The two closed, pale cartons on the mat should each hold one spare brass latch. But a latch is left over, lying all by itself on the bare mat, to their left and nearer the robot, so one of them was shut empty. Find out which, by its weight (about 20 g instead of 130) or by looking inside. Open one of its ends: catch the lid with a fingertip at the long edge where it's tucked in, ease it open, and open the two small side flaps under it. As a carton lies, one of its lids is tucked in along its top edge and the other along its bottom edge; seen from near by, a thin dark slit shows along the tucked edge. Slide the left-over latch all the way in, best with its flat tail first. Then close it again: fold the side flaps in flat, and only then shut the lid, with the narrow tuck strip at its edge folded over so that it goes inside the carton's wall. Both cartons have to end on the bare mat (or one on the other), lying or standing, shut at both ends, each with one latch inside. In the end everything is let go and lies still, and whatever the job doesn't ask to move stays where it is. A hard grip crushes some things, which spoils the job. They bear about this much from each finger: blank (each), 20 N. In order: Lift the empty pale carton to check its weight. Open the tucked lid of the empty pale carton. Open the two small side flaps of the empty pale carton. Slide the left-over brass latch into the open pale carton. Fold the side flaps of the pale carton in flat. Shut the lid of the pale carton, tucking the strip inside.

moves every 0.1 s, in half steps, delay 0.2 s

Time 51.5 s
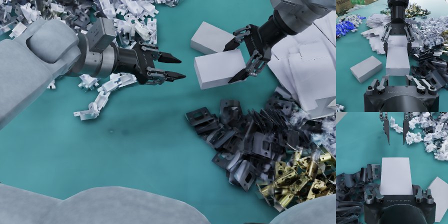C566 R530700369441580488480500598070e638605325 L506689365580557520524501403038e414603278

R471506469500508500500e505530489 L438500488498498504540
R460510464500512500500 L430496481498498502540
R449510449498512500500 L412496483498496504535
R464506465498508500500 L438502486496498502516
R464506465500508500500 L438500486496498502506
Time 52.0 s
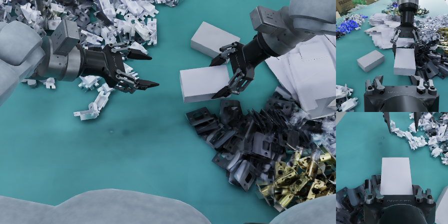C566 R521702360440580493489500599070e639610323 L490686362579557521524502403073e411597272

R458510466502512500500 L428496483
R446510447500510502500 L412496483
R464506463498506500500 L436500486
R464506463498508500500e482504506 L442502488
R456510464502514500500e477508506 L438498484
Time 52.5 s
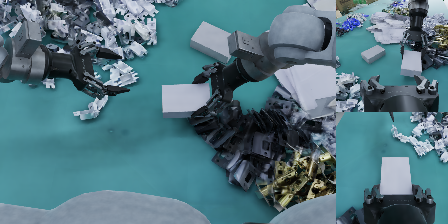C566 R510704350440580498497500600070e636617322 L476683359579557520524501403084e410593267

R450516447502510498500 L424498484
R470510461 L444502488
R468512467498506500500 L461504490
R463518474500512500500e468510505 L469504487
R458522458500510500500e463506508 L465504488
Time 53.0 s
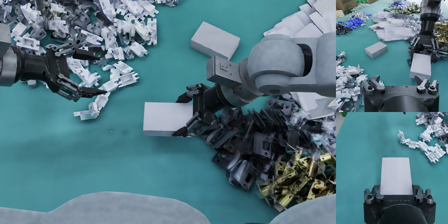C566 R500706341440580503506500600070e630621322 L465681358579557521524502403084e410591265

R482516478 L473506489
R491522487 L481506492
R493528491500504498500e481494508 L487506491
R491530489e477488510 L489506491
R496524496502502498500 L489506491
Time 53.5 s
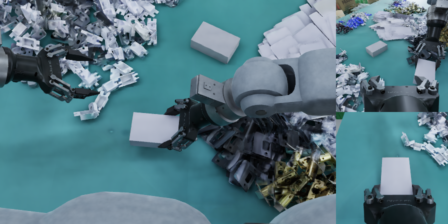C566 R492710334440580507512501599070e624624323 L461681357579557521524501403084e410591265

R500516504 L489506491
R502516504 L491506495
R503516506e489482509 L496504496
R505518506e489478511 L498502498
R507516509
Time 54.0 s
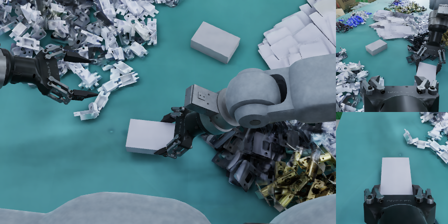C566 R490714332440580507513501599070e621623324 L460681356579558521525501403084e410590265

R507518507
R505512506
R505510506
R505510506e494490505
R505508506e496490504
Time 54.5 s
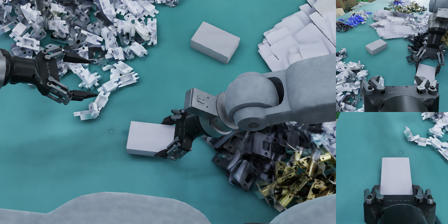C566 R490717332440580507513501599070e619621325 L460682356579558521525501403084e410590265

R507506507
R505504510
R505504508
R505504508
R505502506
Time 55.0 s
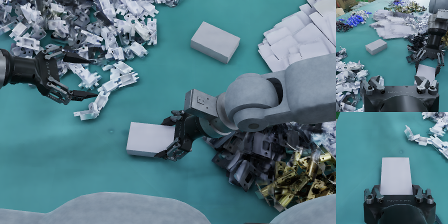C566 R490718332440580507513501599070e618620326 L460682356579558520525500403084e410590265

R502502504
hold
hold
hold
R502500500500500500514
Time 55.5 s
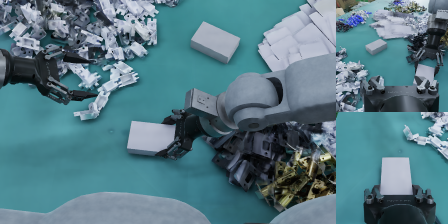C566 R491718333440580508513500599070e618620326 L460682356579558520525500403084e410590265

R500500500500500500514
R500500500500500500511
hold
hold
hold
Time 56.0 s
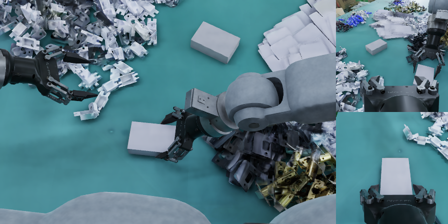C566 R491718333441580508513500599083e618620326 L460682356579558520525500403084e410590265

hold
R504494500
R508490499
R516478498
R522466496
R530450495
R536440494
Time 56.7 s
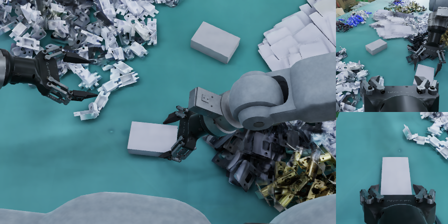C566 R493716333441580508513500599083e621618326 L460682356579558520525500403084e410590265

R534438495e537444506
R530442495e531440509
R524458496
R518472496
R508486495
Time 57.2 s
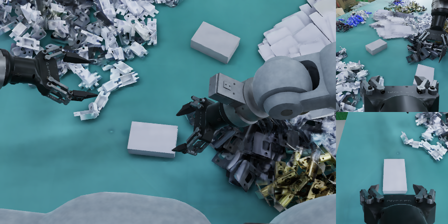C566 R501702332440580508514500599083e630608327 L460682356579558520525500403084e410590265

R502492498e496482504
R500498498e494484505
hold
hold
hold
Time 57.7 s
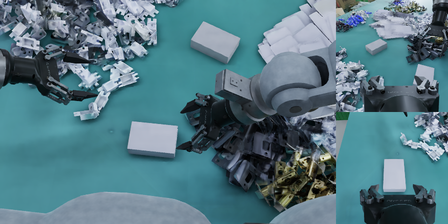C566 R503700331440580508513500599083e631604327 L460682356579558520525500403084e410590265

hold
hold
hold
hold
hold
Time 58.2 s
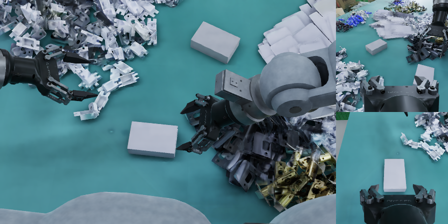C566 R503700331441580508513500599083e631604327 L460682356579558520525500403084e410590265

hold
hold
hold
hold
hold
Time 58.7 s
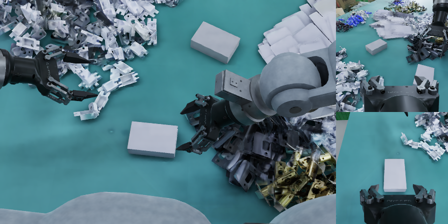C566 R503700331440580508513500599083e631604328 L460682356579558520525500403084e410590265

hold
hold
hold
hold
hold
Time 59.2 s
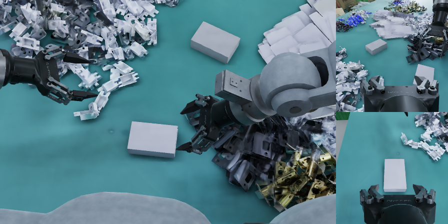C566 R503700331441580508513500599083e631604328 L460682356579558520525500403084e410590265

done
